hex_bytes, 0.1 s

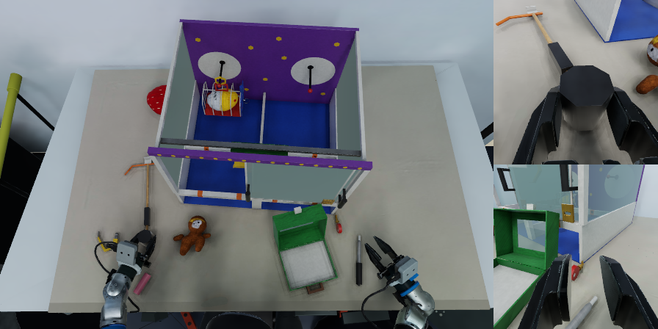R 315 941 170, -55 1 83, 83 0 55, 29. L -300 1016 205, 28 35 89, 96 -3 -29, 38. Camera 1044, -1 92 39, 100 1 0

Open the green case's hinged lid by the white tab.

800800800800800800A2580780080080A7F77EF17F
